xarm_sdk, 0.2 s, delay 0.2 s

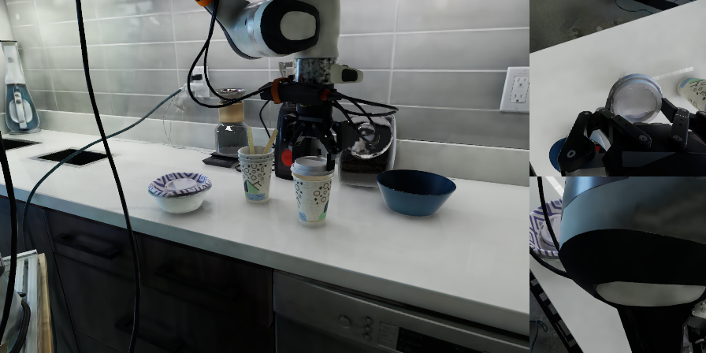R 612 -43 132, 0 -1 -100, -27 96 -1, 83. Camera 158 -575 357, 50 80 -34, 84 -54 -2
arm.set_servo_cartesian([612.3, -42.8, 131.6, -179.6, 0.2, -164.6])
arm.set_gripper_position(802)

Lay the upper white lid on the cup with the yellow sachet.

arm.set_servo_cartesian([614.8, -42.2, 133.2, -180.0, 0.3, -164.3])
arm.set_gripper_position(581)
